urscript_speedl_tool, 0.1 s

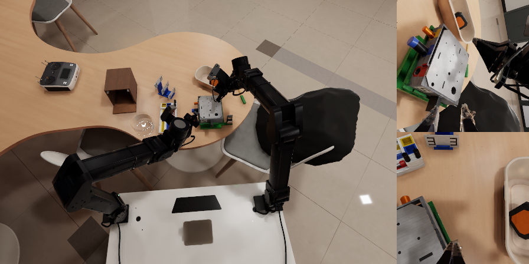R 64 795 638, -62 71 33, 47 0 88, 0. L -28 743 454, 36 44 82, 53 -82 21, 20. Camera 927, -1 88 47, 100 1 0

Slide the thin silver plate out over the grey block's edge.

speedl(in_tool([0.000, 0.000, 0.000, 0.00, 0.00, 0.00]), a=5) # right
rq_move(255) # right
speedl(in_tool([-0.106, -0.079, 0.027, -0.39, 0.30, -0.49]), a=5) # left
rq_move(201) # left
